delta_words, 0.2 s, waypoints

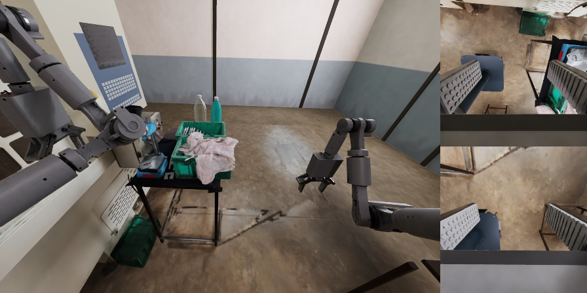R 416 539 439, 1 100 -1, 100 -1 1, 81. L -433 295 342, 0 100 -1, -4 1 100, 81. Base. Camera 629, 1 57 82, 100 -2 0

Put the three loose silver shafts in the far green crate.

R away 1 tipaway 0 L right 0 B521479500
